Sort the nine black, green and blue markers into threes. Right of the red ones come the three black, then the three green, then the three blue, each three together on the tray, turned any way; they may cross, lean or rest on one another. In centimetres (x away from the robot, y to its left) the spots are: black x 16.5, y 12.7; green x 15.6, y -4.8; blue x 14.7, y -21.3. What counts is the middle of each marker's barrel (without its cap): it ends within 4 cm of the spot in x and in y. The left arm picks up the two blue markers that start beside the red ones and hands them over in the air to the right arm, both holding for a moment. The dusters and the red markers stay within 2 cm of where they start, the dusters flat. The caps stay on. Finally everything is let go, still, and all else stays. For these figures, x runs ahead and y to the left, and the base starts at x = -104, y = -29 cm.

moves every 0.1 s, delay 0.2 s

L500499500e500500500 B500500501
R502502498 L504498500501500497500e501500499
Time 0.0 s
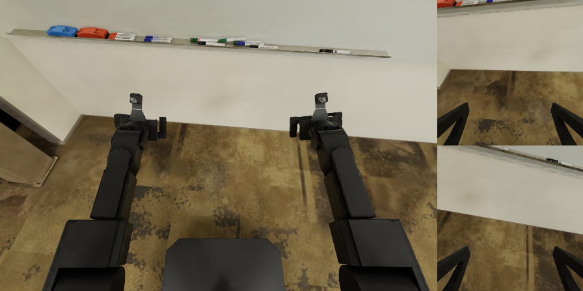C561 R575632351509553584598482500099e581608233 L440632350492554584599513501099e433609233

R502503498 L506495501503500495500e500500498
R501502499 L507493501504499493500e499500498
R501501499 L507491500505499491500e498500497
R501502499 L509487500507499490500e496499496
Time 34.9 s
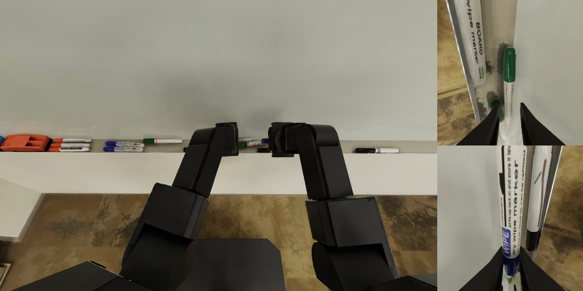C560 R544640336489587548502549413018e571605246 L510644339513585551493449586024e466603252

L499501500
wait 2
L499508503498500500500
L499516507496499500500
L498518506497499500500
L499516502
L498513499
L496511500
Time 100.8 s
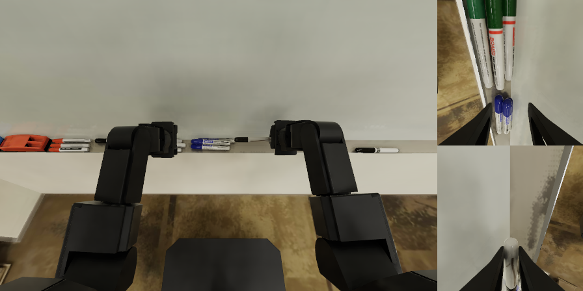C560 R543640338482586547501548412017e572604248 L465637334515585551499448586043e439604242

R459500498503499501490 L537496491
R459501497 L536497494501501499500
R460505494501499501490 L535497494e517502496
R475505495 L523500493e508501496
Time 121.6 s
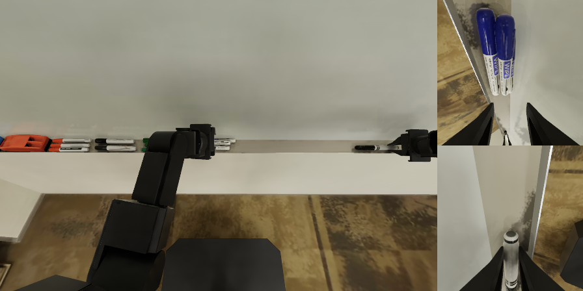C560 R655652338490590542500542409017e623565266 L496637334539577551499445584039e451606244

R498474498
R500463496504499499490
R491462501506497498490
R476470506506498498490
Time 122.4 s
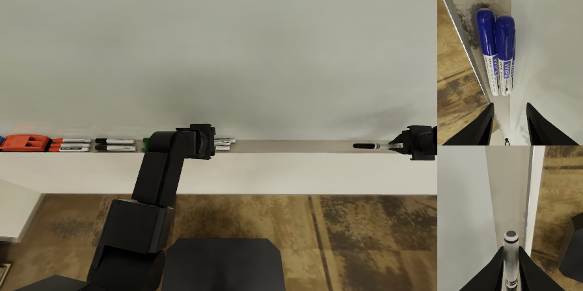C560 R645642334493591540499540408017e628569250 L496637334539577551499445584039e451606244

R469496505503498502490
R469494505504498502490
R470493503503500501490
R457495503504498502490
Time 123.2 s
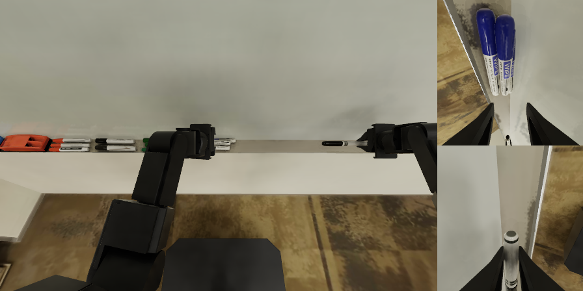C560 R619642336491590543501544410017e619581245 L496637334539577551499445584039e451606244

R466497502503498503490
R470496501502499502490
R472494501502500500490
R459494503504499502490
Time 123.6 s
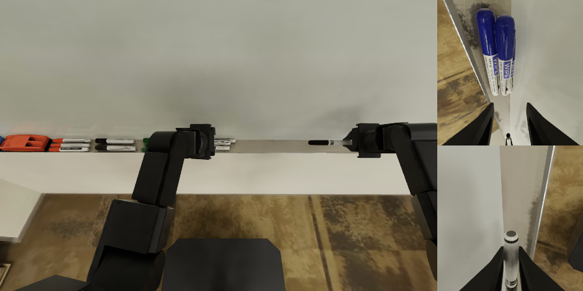C560 R608641336492589544501545410017e612587244 L496637334539577551499445584039e451606244

R468497501503499503490
R472497500502499502490
R475495500
R461494502503500501490
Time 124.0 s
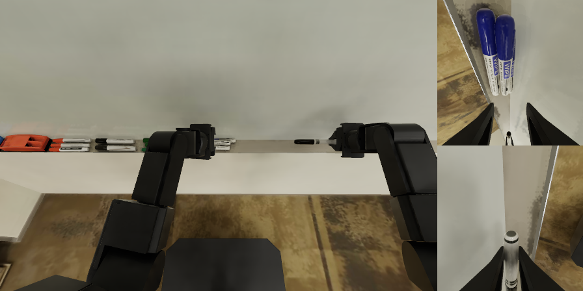C560 R595641337490588546501546411017e606592244 L496637334539577551499445584039e451606244

R469496501503499502490
R473496499503499501490
R477496498
R462496500
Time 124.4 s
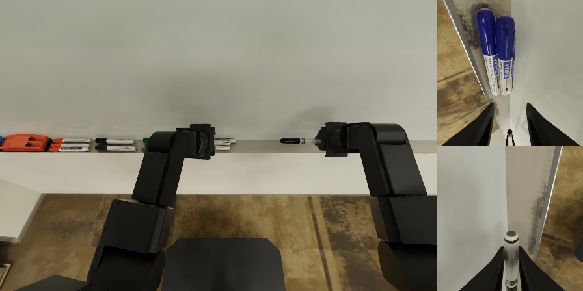C560 R584641337489587548501548412017e598596244 L496637334539577551499445584039e451606244

R469497501502499503490
R474496500
R476496499502501499490
R461496500
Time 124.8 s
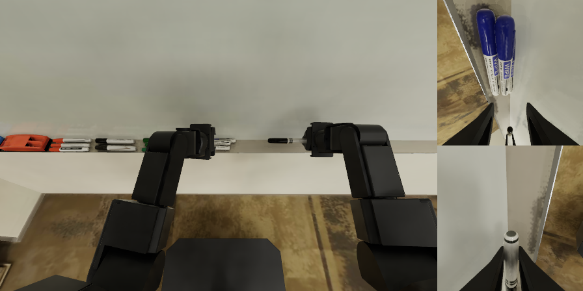C560 R573640337490587548500549413017e589600245 L496637334539577551499445584039e451606244

R468498499502499502490e486506498
R474498499e490504498
R476498497502499499490
R467498498
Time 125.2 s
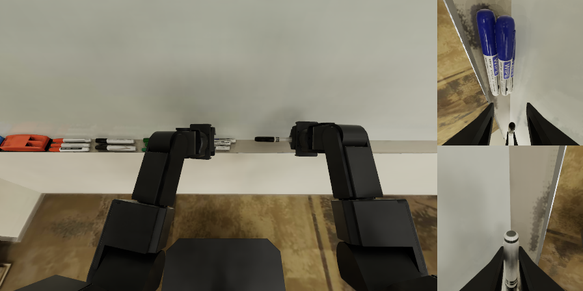C560 R560640338489586550500550413017e581603245 L496637334539577551499445584039e451606244

R468498497
R470498498
R474497499502500499490
R461497499
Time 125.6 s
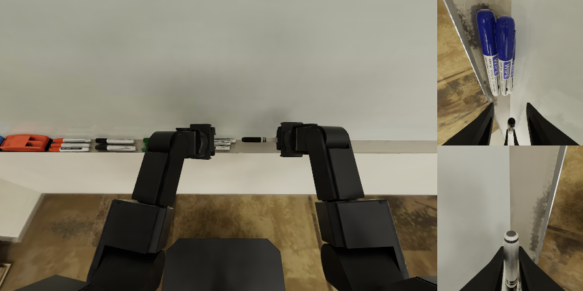C560 R551640337490586551500551414017e573604245 L496637334539577551499445584039e451606244

R468498498
R474499498
R475500499502500499490
R460500499e480502500
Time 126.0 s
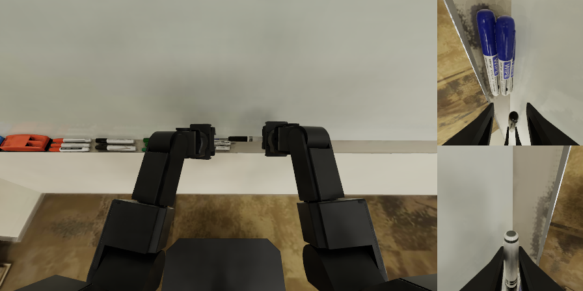C560 R540639338490585552500553415017e565605246 L496637334539577551499445584039e451606244

R468502495e488501500
R474505494
R477504497
R467503497500499501490
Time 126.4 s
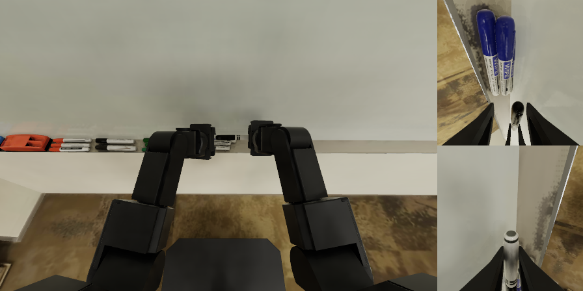C560 R529638339491583555501555416017e559606246 L496637334539577551499445584039e451606244

R469501497
R485502497e499499502
R491503498e504500502
R491504498
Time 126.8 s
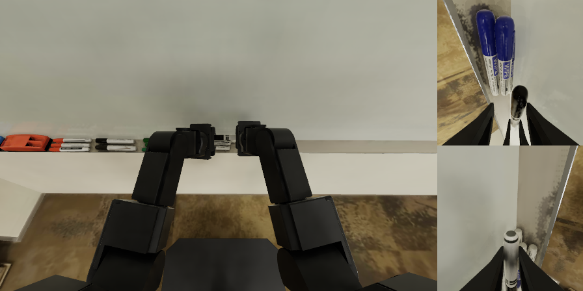C560 R519638338489583555500555417017e554606247 L496637335539577551499445584039e451606244

R496505498
R493503498
R491501498
R489500498
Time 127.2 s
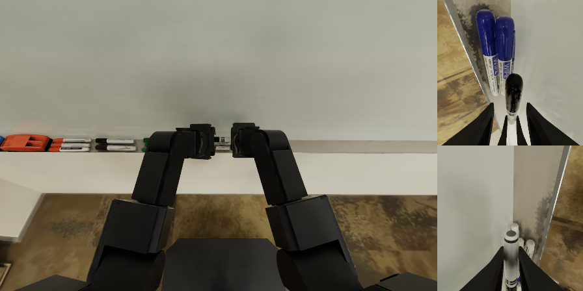C560 R515640337490583554501555416017e553605247 L496637335539577551499445584039e451606244

R490500499
R492501499501500500490e502500501
R495501499e504500501
R498501498
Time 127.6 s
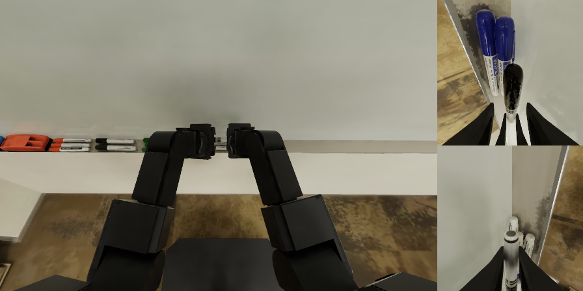C560 R512639337491583555500555417017e552605247 L496637335539577551499445584039e451606244

R505502499
R505502500
R505502500
R505502500
R505502500
R503501500
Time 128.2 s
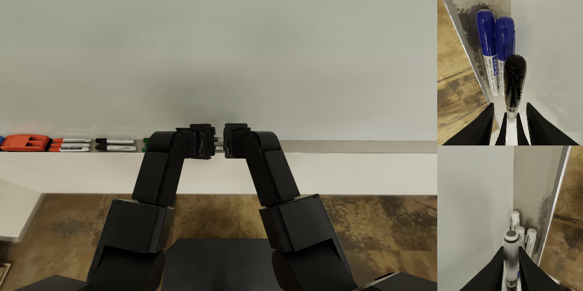C560 R510639337489583555501556417017e552605247 L496637335539577551499445584039e451606244

hold
hold
hold
L503503503
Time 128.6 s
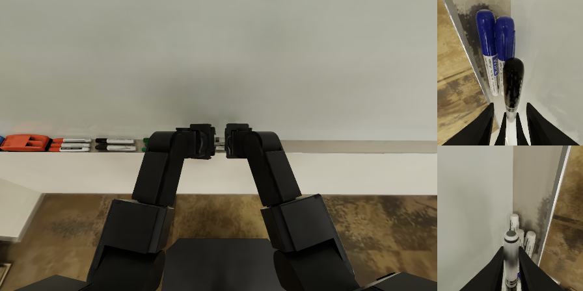C560 R511640337490583555501555417017e552605247 L496637335539577551499445584039e451606244

L505505505
L507506505
L508505505
L506504504
L506505503500500499492
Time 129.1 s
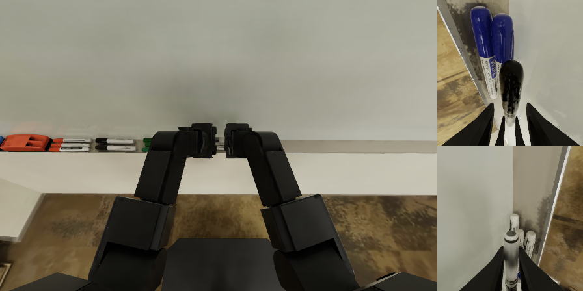C560 R511640337489583555501555417017e552605247 L497639336539577551499445584039e452606245

L506505504500500499492
L506506502e498498506
L504503502499501501481
L501502500500501501480
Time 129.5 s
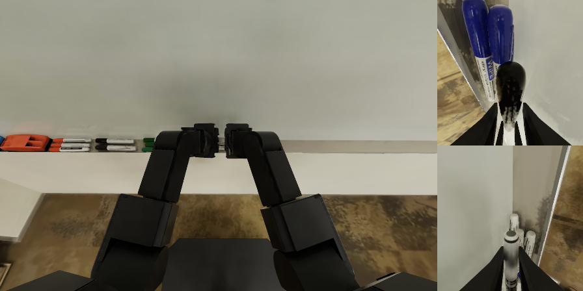C560 R511640337489583555501555417017e552605247 L500641338540576551498445584030e452605246

L498501501500500501490
L498501501500500500494
L498501501500500500494
L497501501500499501494
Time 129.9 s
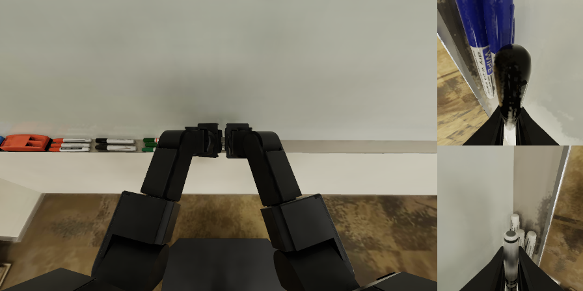C560 R511640337490583555501556417017e552605247 L502641338541576550499446584017e453605247

L498501501500499501504
hold
L498501501
hold
R500500500500500500516 L499500500
R500500500500500500516 L500500500
R507492495500500500513 L491500500
R514484490 L484499499
R515482491503501501500 L469498500500499500500
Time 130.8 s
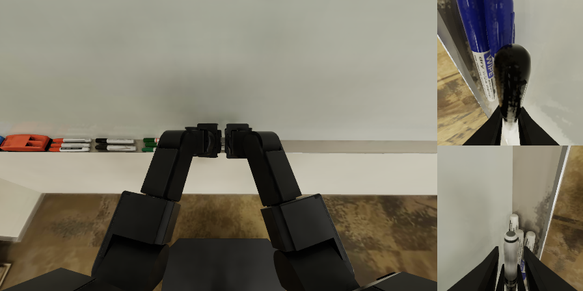C560 R511640335489584553502553415031e553605247 L501641338540577550499445584017e451605247

R512490490504502502500 L460498499499498502500
R508499488 L468496499
R507498485501500502500 L471496498
R507494483503499503500 L468497497500499500500
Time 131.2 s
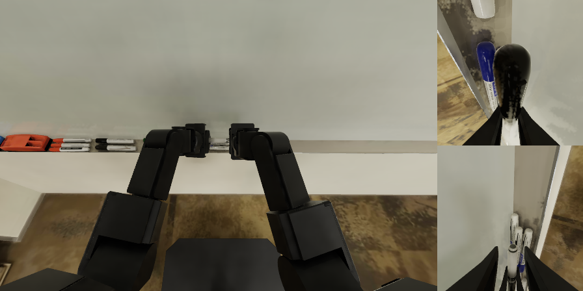C560 R514635333489582556502556417031e555606244 L490642338537578550499447585017e446604247

R510494480503499502500 L460499497e480498492
R510497480502499502500 L460498497500498501500
R505494484503499502500 L462500494499498502500
R505494485503499502500 L463501492
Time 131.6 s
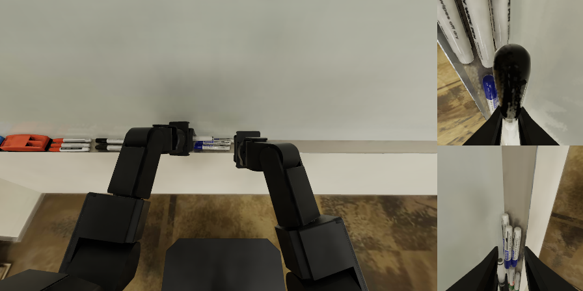C560 R517635327485581557501558418031e558607237 L477641339536578551499446584017e438603246

R502496489 L462502492498499501500
R502498495e497501492 L461502492498499502500
R500497499e494500496 L463502493
R501498499 L463503493498499501500
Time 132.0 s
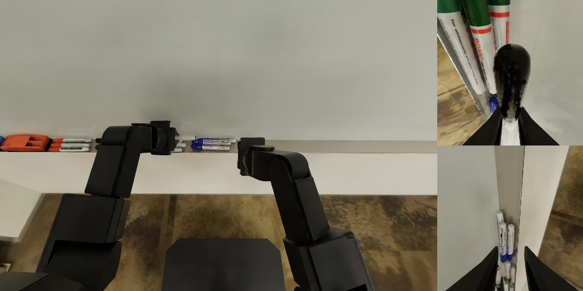C560 R518634323481579558501559419031e561608232 L461640338532580551499447585017e428601245

R497497498 L462504492498498501500e481494491
R497497499 L462504492498498501500e482494491
R498498499 L461505492498498502500
L460506491497499502500
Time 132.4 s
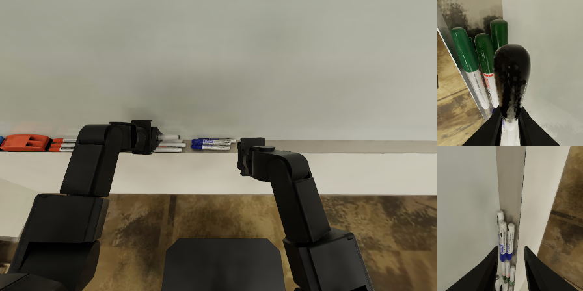C560 R518633322482579558501560420031e561608232 L447639338531580551499447585017e419597243

R502500500 L460506491497499502500
L460506492498498502500
L461504493498498501500
L462505492497498501500
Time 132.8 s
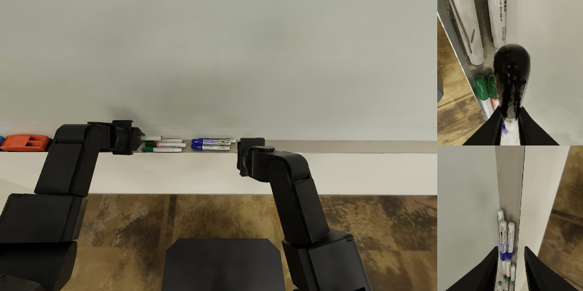C560 R518633322482579559501560420031e560608231 L432639338527582551500448585017e411593242

L461506493497498502500
L461505495
L473504495
L479503496498499501500
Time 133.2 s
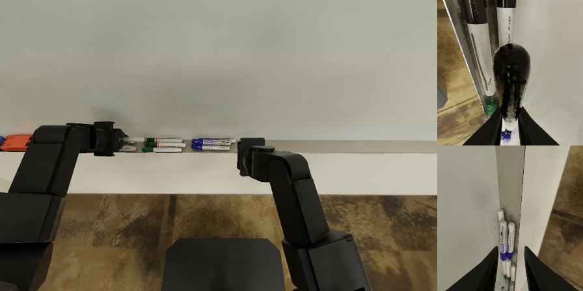C560 R518633322482579559501560420031e560608231 L418641336525583549499449586017e404589241

L485501500
L490508503
L493514505e503500507
L501517504
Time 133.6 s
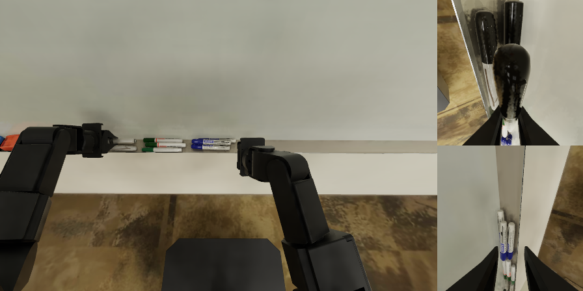C560 R518633322482579559501560420031e560608231 L410642336524584550498449586017e401586241

L504514503
L508510502
L506507501
L505504501
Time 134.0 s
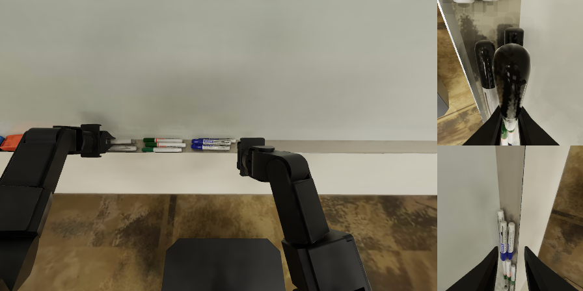C560 R518633322482579559501560420031e560608231 L408647338522584549498450587017e401586243

L506502501
L507502500500501500514
L506501501500501500507
L507500500
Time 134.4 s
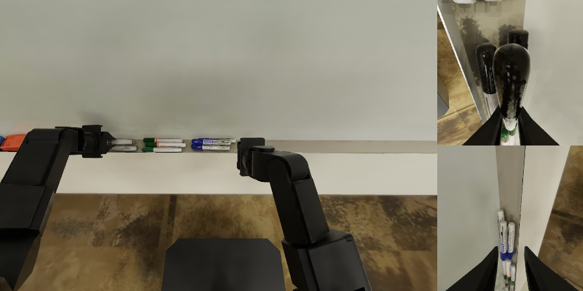C560 R518633322482579559501560420031e560608231 L407648338522585549499450587020e401586244

L507502499
L506501500
L503500500
hold
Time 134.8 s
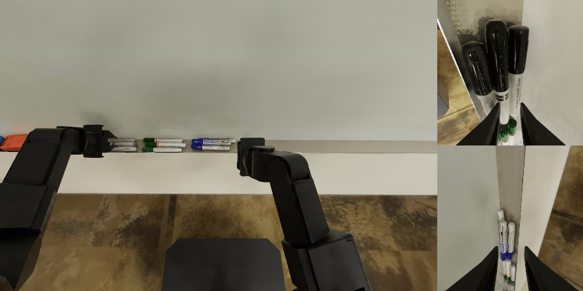C560 R518633322482579559501560420031e560608231 L409648338522584549499450587024e402586244

L500499499500500500506
L500498498500500500506
L500493496
L499489494
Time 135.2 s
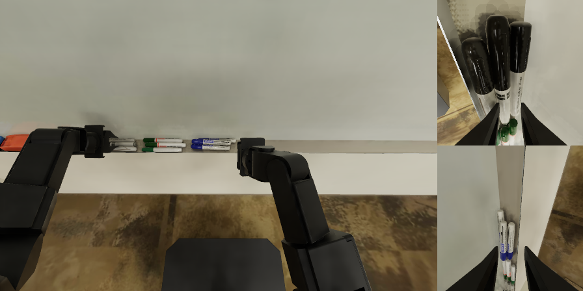C560 R518633322482579559501560420031e560608231 L409648338523585548499451587027e402586244

L498483492502499500500
L495481488503498501500
L492481479505498502500
L490482475505499503500
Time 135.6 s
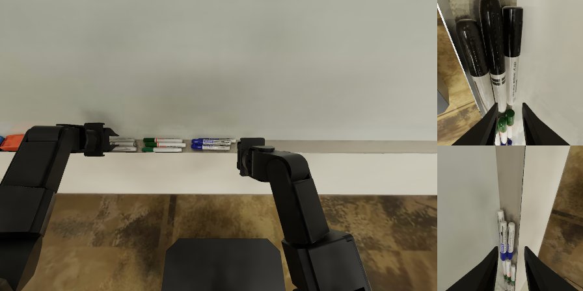C560 R518633322482579559501560420031e560608231 L411643337523584549499450586028e402587242

L489486473504499503500
L492488481503499502500
L493489485503499502500
L493492486503499502500
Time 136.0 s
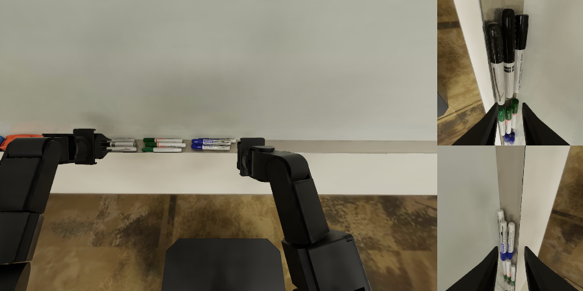C560 R518633322482579559501560420031e560608231 L410638329520582554499445584028e401588231

L492494486
L493496487
L493495490501499501500
L493495490
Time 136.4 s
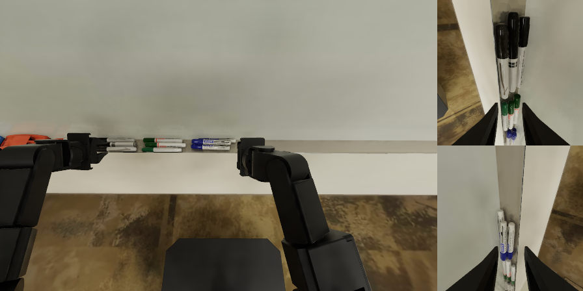C560 R518633322482579559501560420031e560608231 L409636325519580557499443582028e401588226

L494497488501499501500
L494496489e502502487
L495498492
L495498496
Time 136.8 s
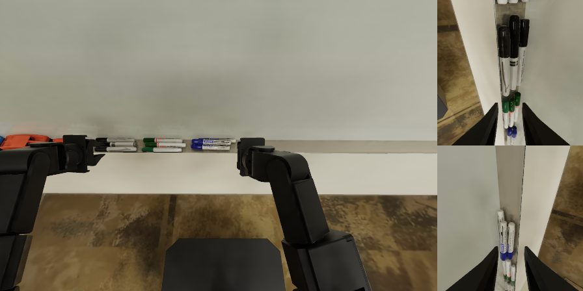C560 R518633322482579559501560420031e560608231 L407634322517580558500441581028e400588223

L498500497
L498500497
L497500497
L497500497
L498501497
L499501497
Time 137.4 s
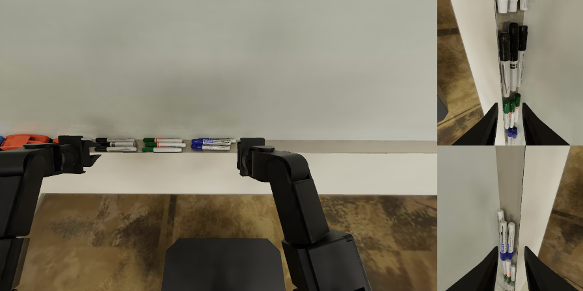C560 R518633322482579559501560420031e560608231 L406633322516580558500441581028e400588221

hold
hold
hold
hold
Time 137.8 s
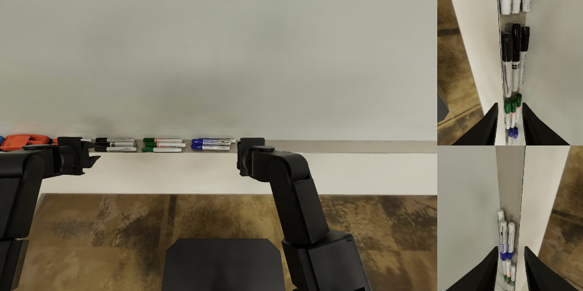C560 R518633322482579559501560420031e560608231 L406633321516580558499441581028e401588221

hold
hold
hold
hold
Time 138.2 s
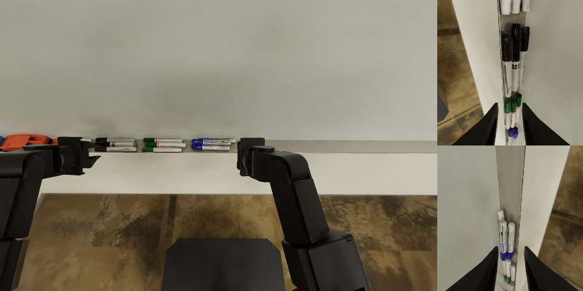C560 R518633322482579559501560420031e560608231 L406633321516580558499441581028e401588221

hold
hold
hold
hold
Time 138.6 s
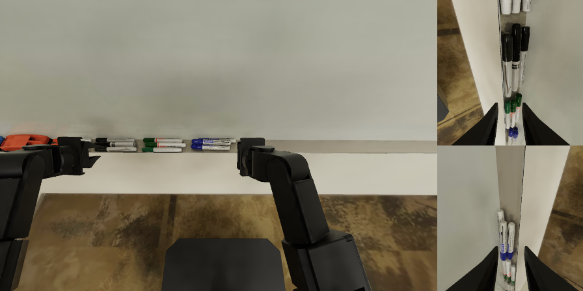C560 R518633322482579559501560420031e560608231 L406633321516580558499441581028e401588221

hold
hold
